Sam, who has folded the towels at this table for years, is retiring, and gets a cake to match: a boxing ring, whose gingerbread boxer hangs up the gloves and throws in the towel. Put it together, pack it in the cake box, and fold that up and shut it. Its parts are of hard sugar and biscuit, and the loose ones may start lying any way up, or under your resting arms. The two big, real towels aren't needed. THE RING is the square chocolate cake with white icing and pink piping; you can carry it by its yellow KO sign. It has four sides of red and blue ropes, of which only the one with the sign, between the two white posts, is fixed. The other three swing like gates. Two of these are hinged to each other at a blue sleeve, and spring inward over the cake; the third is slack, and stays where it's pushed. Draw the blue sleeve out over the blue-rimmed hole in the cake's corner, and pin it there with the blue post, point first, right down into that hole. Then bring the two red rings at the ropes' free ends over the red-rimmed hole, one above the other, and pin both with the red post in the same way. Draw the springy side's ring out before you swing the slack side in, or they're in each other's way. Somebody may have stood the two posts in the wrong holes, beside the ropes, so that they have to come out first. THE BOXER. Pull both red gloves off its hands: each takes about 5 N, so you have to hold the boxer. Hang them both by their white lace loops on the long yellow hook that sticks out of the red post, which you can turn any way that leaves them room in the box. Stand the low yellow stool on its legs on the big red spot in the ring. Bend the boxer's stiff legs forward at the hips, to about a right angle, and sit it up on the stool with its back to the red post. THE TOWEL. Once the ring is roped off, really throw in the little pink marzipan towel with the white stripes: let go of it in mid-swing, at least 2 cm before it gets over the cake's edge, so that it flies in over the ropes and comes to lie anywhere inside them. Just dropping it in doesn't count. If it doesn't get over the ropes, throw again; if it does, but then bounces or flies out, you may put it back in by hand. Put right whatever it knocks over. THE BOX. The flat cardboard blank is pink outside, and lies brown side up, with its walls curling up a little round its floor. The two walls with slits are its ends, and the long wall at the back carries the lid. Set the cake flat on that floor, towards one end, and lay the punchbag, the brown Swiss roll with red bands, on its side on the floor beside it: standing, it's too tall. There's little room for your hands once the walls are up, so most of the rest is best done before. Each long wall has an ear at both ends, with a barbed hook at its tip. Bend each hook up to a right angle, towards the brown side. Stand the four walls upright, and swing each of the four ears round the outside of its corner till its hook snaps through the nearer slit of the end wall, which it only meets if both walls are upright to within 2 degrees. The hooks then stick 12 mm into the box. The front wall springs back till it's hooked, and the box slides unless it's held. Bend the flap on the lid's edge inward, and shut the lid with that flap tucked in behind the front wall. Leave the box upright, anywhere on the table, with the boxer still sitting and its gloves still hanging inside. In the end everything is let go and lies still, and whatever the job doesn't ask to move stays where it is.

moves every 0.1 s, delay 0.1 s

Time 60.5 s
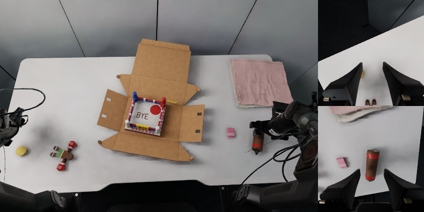C565 R610705312500600500597500476064 L373704307469595509522498598054

R498527497500507500500 L517496457500469502500
R499527498500504500500 L507496478500483502500
R499518498 L501495494500495502500
R499510497 L500495498
R499504497 L500496498
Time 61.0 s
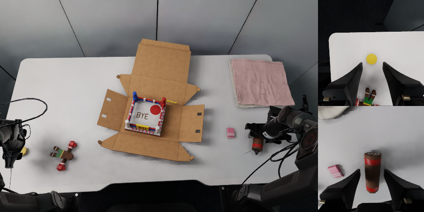C565 R609713312500600500596500470064 L378703298466594500495498600054

R499503496 L500496497
R499503496 L500497497
R498503496 L500498498
R499502497
R499501498
